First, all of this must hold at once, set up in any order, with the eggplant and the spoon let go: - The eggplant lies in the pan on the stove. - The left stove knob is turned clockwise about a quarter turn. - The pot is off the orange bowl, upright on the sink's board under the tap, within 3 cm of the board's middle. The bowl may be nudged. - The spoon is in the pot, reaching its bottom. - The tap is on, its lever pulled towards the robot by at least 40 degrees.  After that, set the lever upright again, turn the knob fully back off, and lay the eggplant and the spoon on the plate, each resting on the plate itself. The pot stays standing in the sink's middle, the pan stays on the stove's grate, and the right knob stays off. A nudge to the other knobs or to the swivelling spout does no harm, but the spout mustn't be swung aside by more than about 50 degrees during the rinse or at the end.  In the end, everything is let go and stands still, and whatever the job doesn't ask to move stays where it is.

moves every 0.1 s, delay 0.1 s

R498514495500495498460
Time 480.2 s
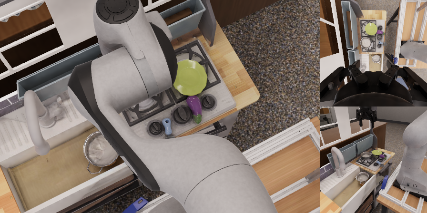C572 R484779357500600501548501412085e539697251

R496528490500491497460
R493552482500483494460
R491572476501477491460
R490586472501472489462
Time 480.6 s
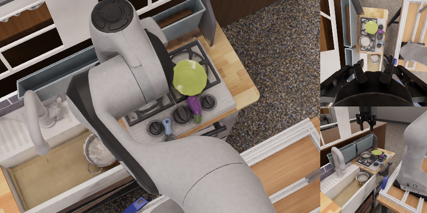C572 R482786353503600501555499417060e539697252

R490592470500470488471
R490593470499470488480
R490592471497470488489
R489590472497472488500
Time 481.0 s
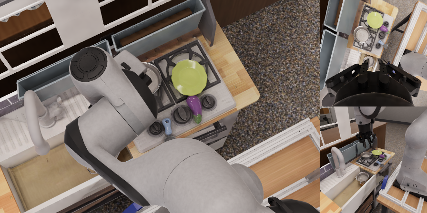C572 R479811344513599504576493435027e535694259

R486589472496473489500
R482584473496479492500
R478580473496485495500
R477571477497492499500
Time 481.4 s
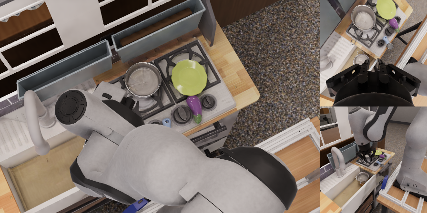C572 R476834336522597509589484457026e522689276

R476563480497497501500
R481544487497500502500
R485528492496501502500
R490516497497502501500
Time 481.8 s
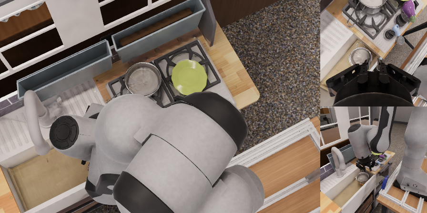C572 R471849331522597510591483463026e508690294

R493508500
R495505500
R497504499
R498504499
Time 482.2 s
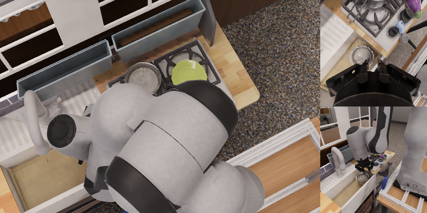C572 R470851331522597508591483462026e505692299

R499504499
R499503499
hold
hold
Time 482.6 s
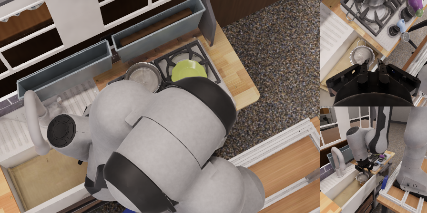C572 R469852330522597508591483461026e505692300

hold
hold
hold
R503499504493500505500
R506499507485501509500
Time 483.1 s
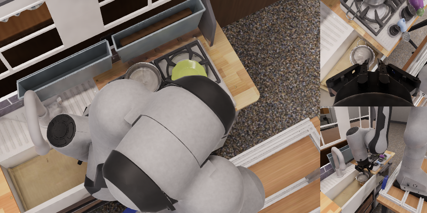C572 R469852330521597507591483461026e504692301

R509507508479501512500
R513515508477501514500
R512526502483500511500
R509534496489499507500
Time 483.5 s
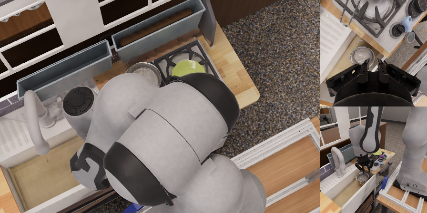C572 R471853333512599490591485461026e505693304

R503536492494498504500
R500535490496498502500
R499525494498498501500
R499516497
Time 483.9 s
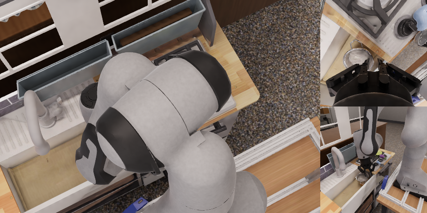C572 R473862331507598483592487463026e502697315

R499508500
R500503500
hold
hold
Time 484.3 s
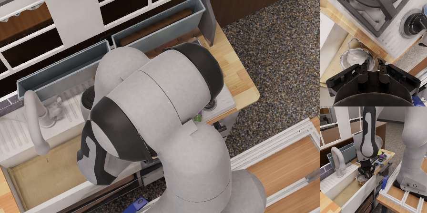C572 R472865331507598482592487463026e500700319

hold
hold
hold
hold
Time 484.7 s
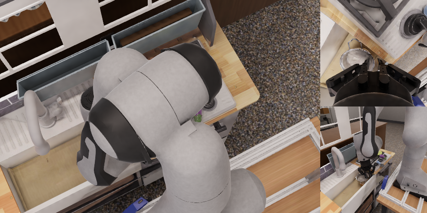C572 R472865331507598483592487463026e499700319

hold
R500500500500500500474
R500500500500500500474
R500500500500500500476
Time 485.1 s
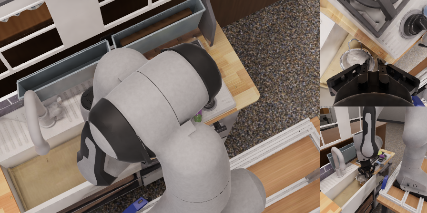C572 R472865331507598483592487463019e499700319

R500500500499500500486
R501500498499500500489
R502501498499500500490
R502501498499500500490
R502501498
R502501498
R502501498
R502501498
R501491498499499501490
R501481498500499502490
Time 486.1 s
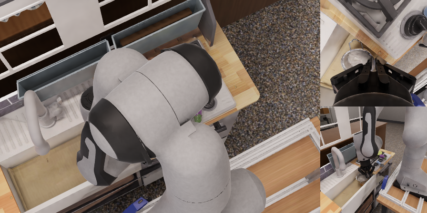C572 R472865332507598483592487463010e499699318

R491477494502498504490
R483476489503496506491
R474482484504495507493
R466488484505494509493
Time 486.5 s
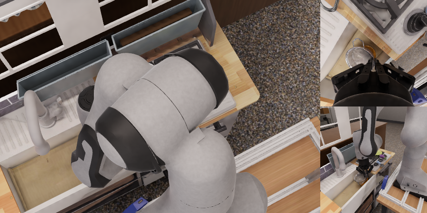C572 R466860330502599485593493464007e502697315

R463494486506494509493
R462498486505495508493
R464503486503497505493
R465507486501499503493
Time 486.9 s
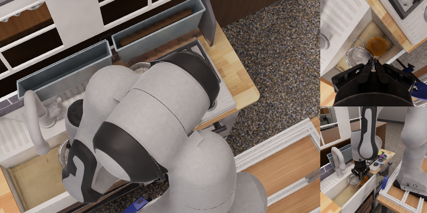C572 R455858326493599491595504470007e499697312

R476507492
R485505497
R494504501
R498502503
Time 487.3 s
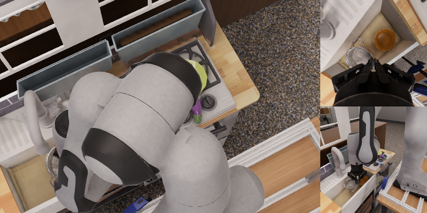C572 R448859322492599492596506471007e494698312

R499501503
R499501502
R499501502
hold
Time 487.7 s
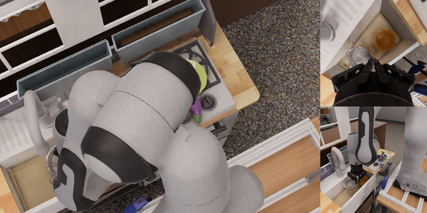C572 R448860323492599492595505469007e494699312

hold
hold
hold
hold
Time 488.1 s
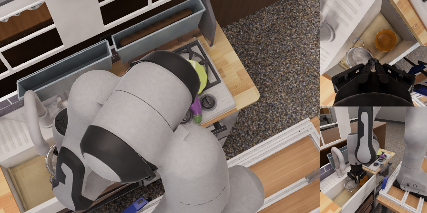C572 R448860323492599491595505470007e494699313

hold
R500510500
R500521500
R500521499
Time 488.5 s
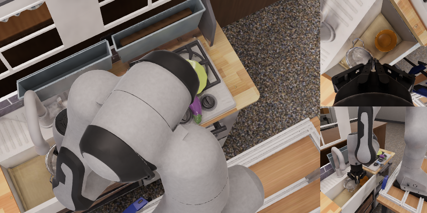C572 R448861324491599492595506470007e493700313

R500525498
R499525499
R499522501
R499520501
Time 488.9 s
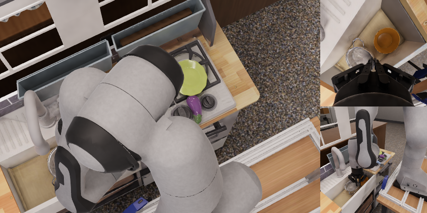C572 R448867323492599492595506470007e487704318

R499517501498500499493
R499514501
R498512502
R498510501497500499493
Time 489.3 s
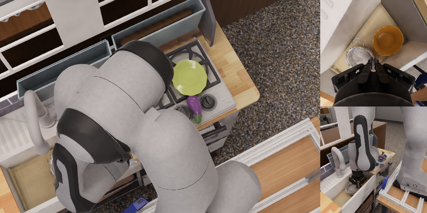C572 R448872323493599490595504470007e483709322

R499510501496500499493
R500510500495499498493
R501508501495499498493
R501505500496499498493
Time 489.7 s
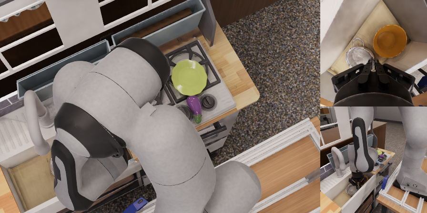C572 R448874323493599489595503470007e482711324

R501504499497500498493
R502503497497500498493
R502503497497500498493
R502503497497500498493
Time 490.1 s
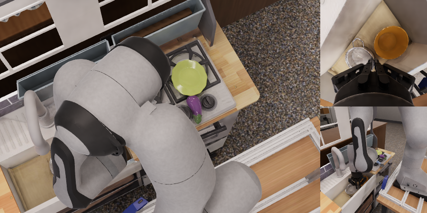C572 R448875324493599488595503470007e482712325

R502503497497500498493
R502503496497500499493
R503503496497500499493
R503503496497500499493
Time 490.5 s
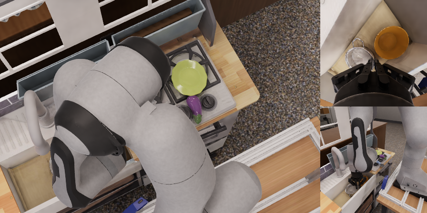C572 R447875324493599488595503470007e482712325

R503503496497500499493
R503503496
R503503496
R502503496
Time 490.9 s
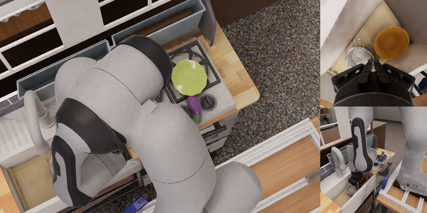C572 R448875324493599487595503470007e483712325

R502503496
R502503496498500498519
R502503496498500498519
R502502496498500498519
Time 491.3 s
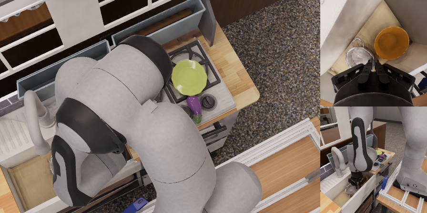C572 R448875324494599487595502470011e483712326

R501501498499500499511
hold
R499497502
R499497502
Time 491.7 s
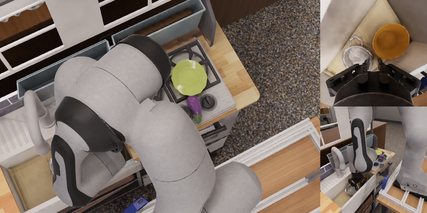C572 R448876323495599485596500471026e482713326

R500497502
R501497501
R501497500
R501497500
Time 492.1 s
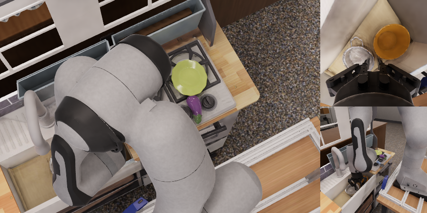C572 R448876323495599485595500470026e482712326

R501497500
R502484502
R503471504
R507451508502500498500
R512436511504500495500
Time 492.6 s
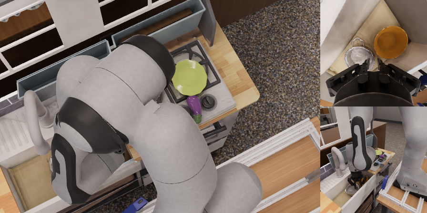C572 R448873324496599485595500470026e485709324

R524426517506496493500
R533420520507492492500
R545421525506486493500
R554424528505481495500
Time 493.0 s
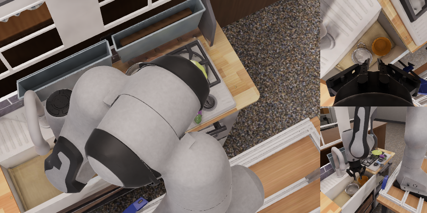C572 R452855330503599487596494474026e499696307

R563434527502479497500
R568443524499478499500
R574463516495479503500
R576480509492481506500
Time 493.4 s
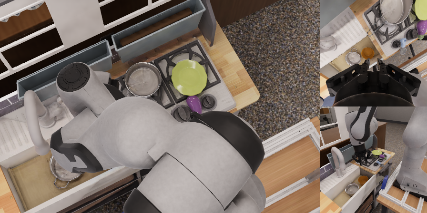C572 R470835340511599490599488493026e514689285

R577495504490482508500
R577504501489483508500
R568507500490485508500
R559508500491486507500
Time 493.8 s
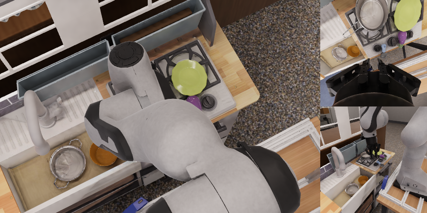C572 R494832343508598481599494509026e522689277

R535506500494490506500
R516504500497493504500
R503503499499495502500
R498503499499495501500
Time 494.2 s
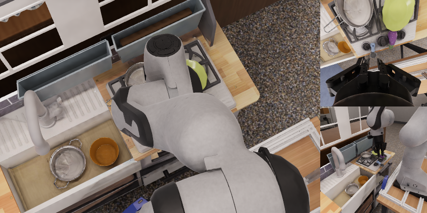C572 R507833344505597476599499516026e524689277

R497503499499496501500
R497503499499497501500
R497503499
R497503499
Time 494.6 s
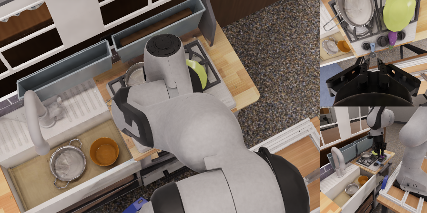C572 R507833343505597476598499518026e524689277

R497503500
R497502500
R497501501
R497500502
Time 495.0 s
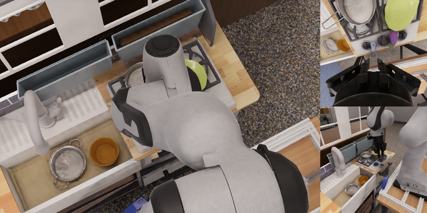C572 R507834343506597475598499520026e524689278

R498500503
R498500503
R499500503
R499500502
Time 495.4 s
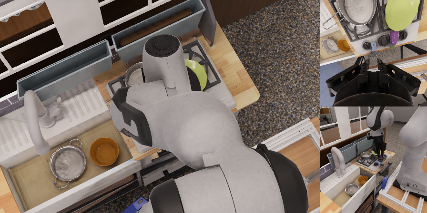C572 R506834343505597475598499519026e524689278

hold
hold
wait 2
R502512500501493502500
R503523501501486504500
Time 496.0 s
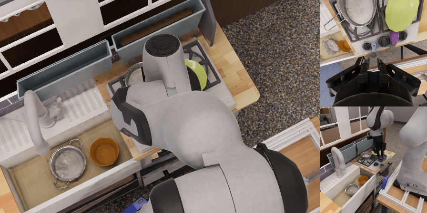C572 R506834343505597476598500520026e524689279

R503523499501488503500
R505527497500488503500
R505527497500489503500
R506526498500489503500
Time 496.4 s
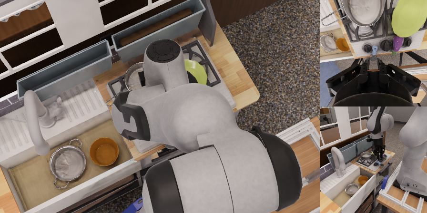C572 R506840344504597478595503532026e522689286

R505519497500492502500
R504517497500495501500
R503514498500497500500
R502512498
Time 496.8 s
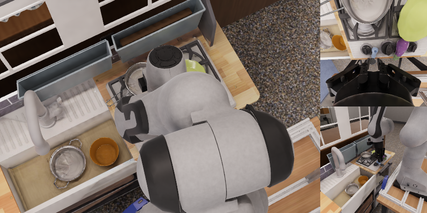C572 R507846344504598479592505539026e520689294

R503510498
R503510499
R503510499
R502510500
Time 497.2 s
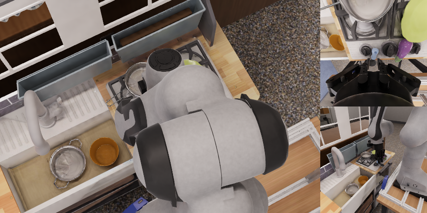C572 R507849344504598479591505540026e519690298

R502509500
R502506500
R502503501
R501501501
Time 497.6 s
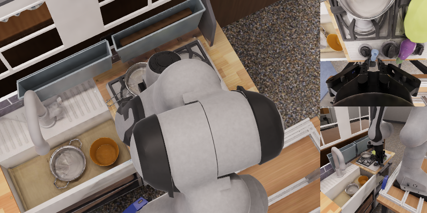C572 R507851343505598479591504540026e518691302

hold
hold
hold
hold
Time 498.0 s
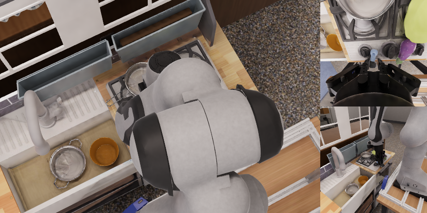C572 R507851344505598479591505540026e517691302

hold
hold
hold
R500500500500499500474
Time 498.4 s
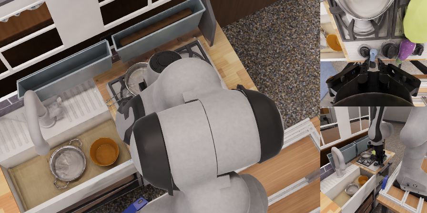C572 R507851344505598479591505540026e518691302

R500500500500499500474
R500500500500500500476
R501500500500500500484
R501500500500500500484
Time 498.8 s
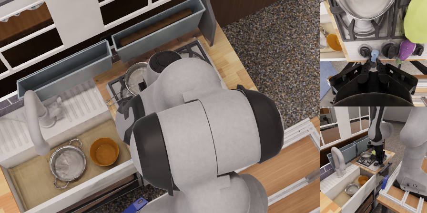C572 R507851344505598479591505541016e518691302

R501500500500500500484
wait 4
R500487500
R500474500
R490454499501511498490
R480436498501521495490
R463438495505536492490
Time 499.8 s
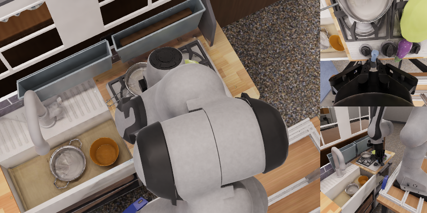C572 R506847344504597477593504536016e519690296

R449448490508547489490
R440471482511554487490
R437490477511558486490
R438505474511561487490
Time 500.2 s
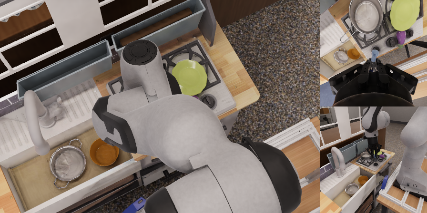C572 R491833344504599484600495493016e522689279

R437512477513564488490
R435518479513566492490
R432522480513567495490
R428532479509566502490e463503546
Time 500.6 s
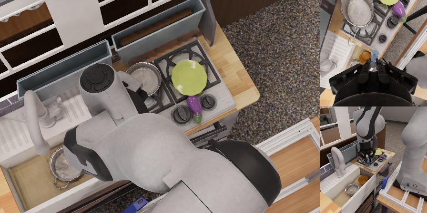C572 R474835338507600493580490441016e516689278

R426540478506564509490e459507566
R428549477501558517490e456514588
R434556476496552522490e452526608
R444556476492543522490
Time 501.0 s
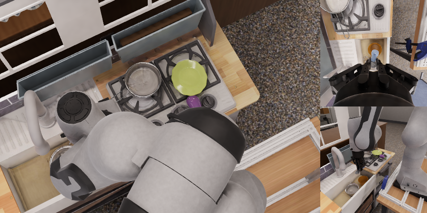C572 R454843333495600502536504407016e507691290

R452553479489536520490
R466538486490525514490
R476525492492515509490
R485512496495509505490
